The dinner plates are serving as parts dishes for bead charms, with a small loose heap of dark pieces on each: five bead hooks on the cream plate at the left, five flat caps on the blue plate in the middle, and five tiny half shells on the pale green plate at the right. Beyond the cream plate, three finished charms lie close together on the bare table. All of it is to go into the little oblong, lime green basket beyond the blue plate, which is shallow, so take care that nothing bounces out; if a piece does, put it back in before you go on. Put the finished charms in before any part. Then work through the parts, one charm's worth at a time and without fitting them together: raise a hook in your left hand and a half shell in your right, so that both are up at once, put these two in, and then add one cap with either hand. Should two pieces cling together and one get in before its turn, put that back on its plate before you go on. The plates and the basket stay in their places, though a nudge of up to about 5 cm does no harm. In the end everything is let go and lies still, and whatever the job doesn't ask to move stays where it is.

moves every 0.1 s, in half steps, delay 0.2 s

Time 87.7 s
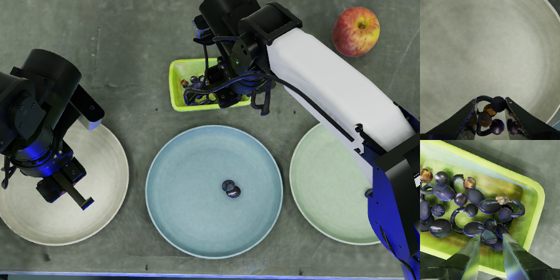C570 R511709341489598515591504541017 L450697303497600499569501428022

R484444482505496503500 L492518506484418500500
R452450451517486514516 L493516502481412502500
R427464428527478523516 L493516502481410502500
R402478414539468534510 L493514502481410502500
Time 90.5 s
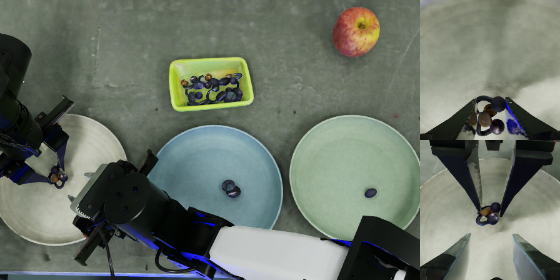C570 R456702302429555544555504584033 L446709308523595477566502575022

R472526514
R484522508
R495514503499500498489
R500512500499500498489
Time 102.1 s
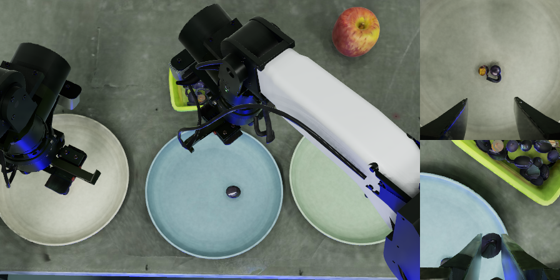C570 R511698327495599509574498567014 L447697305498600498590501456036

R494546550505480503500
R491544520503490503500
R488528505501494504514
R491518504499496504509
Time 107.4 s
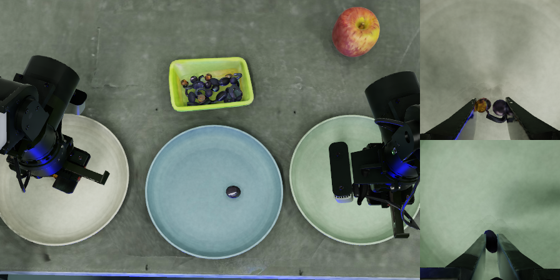C570 R561706302500600500499500600008 L448706307498600500592501461023

R504476493 L497478489
R503490497 L499490494
L499498496
hold
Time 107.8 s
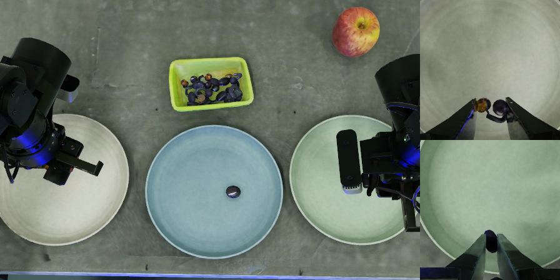C570 R561697302500600499499501600008 L448697307498600499592501461023

hold
L515500506
L531500516500500500490
L567504537505496497490
L596504554508494494490
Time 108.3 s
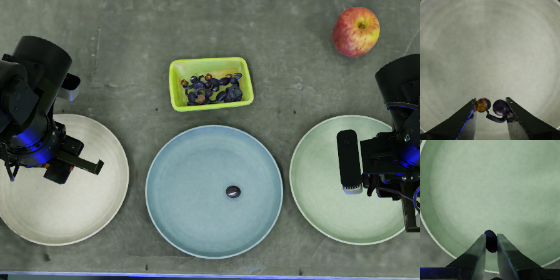C570 R561697301500600499499501600008 L449697307498600498592501461023

L621506571511490490490
L631506578513488489490
L637508579514486487490
L637508579514486487490
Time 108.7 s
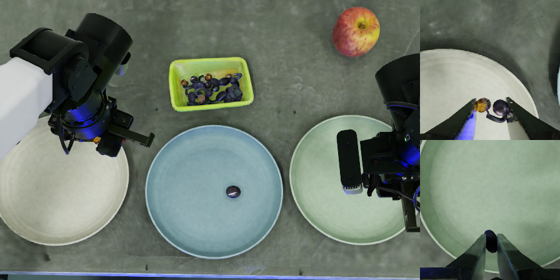C570 R561697301500600499499501600008 L467698319501600503593500462023

L635508579513488489490
L634508576511490490490
L610522562505492495490
L585538548500494500490
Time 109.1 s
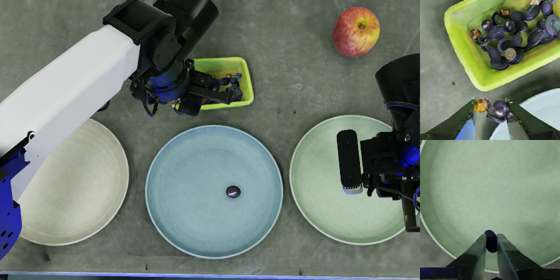C570 R561697301500600499499501600008 L498699336510599514595495468023

L541546525
L513546507
L499528504501498502514
L501516506502498500509
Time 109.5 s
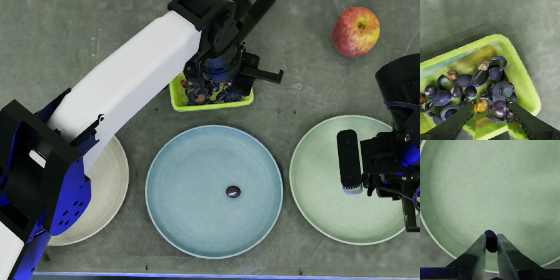C570 R561697301500600499499501600008 L508706342510599514595494469023

L501492506502498500505
L499476504
L474466489500498502540
L447462474497498503540
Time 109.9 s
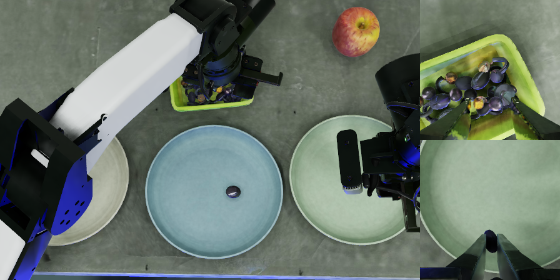C570 R561697301500600499499501600008 L509706342510598514595494470031

R485502509 L412464458497500505540
R473502516502500500493 L387474448495500505525
R440504535503500503493 L374482442492502506513
R415506551507500504493 L376484443492504506500
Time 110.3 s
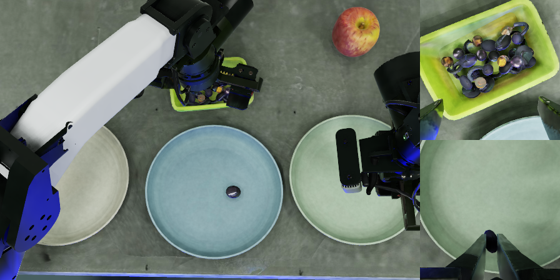C570 R559697302501600499498501600008 L494699333506599511595497470084

R389508567511500507493 L377484439492504506500
R379508573513500507493 L378484437490504508500
R372508576512500509493 L376482436490506508500
R372508576512500509493 L374484434490506508500
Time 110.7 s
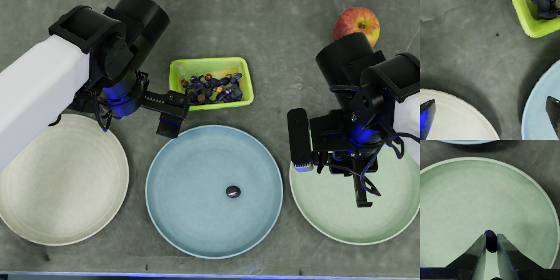C570 R544697312498600503496497600008 L472696323502600506595500470087

R374510576512500509493 L383484438490506506500
R374512576512500509493 L395486443493504504500
R377512575511500507493 L426490459495504503500
R377514573507500504493 L451494472
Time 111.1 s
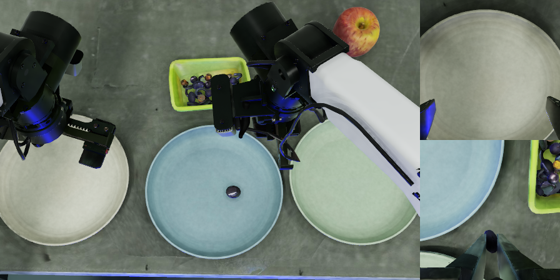C570 R519698326492599511494488599007 L449692312498600500595502469087

R404530555 L478498488
R431546539 L493500494
R469552517
R490550506
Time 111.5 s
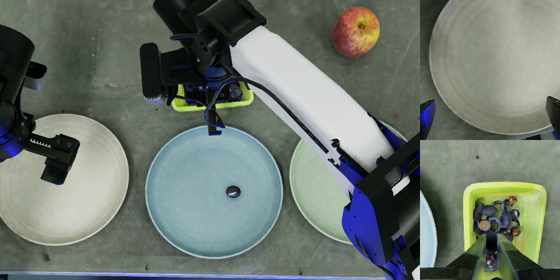C570 R497701339488598517492482598007 L440691307497600498595502468087

R498532501500502500514
R497522505502502500509
R497514503502502500506
R497510503
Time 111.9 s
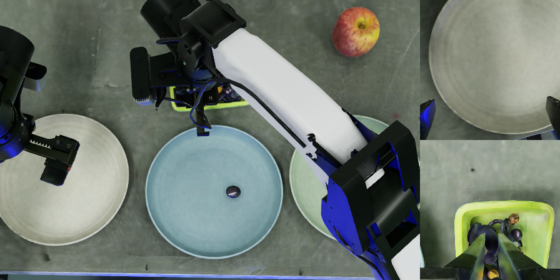C570 R495707340490598515493484598013 L440691307497600498595502468087

R498508501
R497506503
R498506501
R500504500
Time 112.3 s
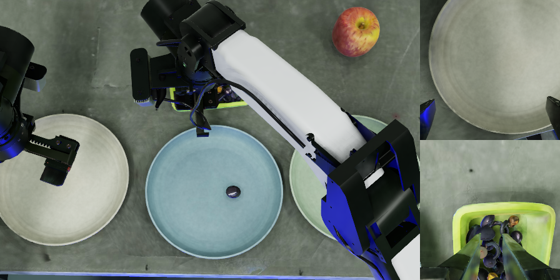C570 R495708341490598516493483598016 L440691307497600498595502468087

R500504500
hold
R500488500
R500472500
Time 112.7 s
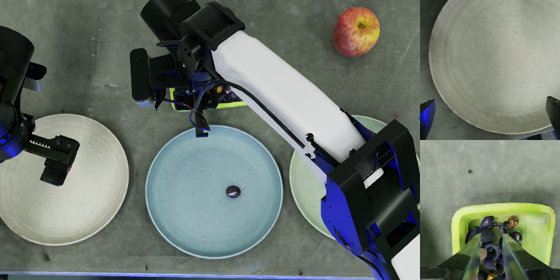C570 R495708341490598516493483598016 L440691307497600498595502468087

R510462476496510499500
R520460451492520498500
R532472419486548499513
R540482403484572498513
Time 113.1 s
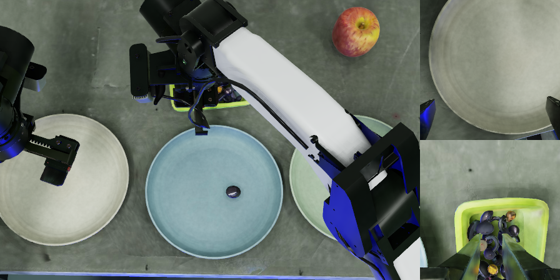C570 R497703337491599515499485599016 L440691307497600498595502468087

R544494397482588498507
R540494403482592498500
R540494403484588498500
R541494399484584498500
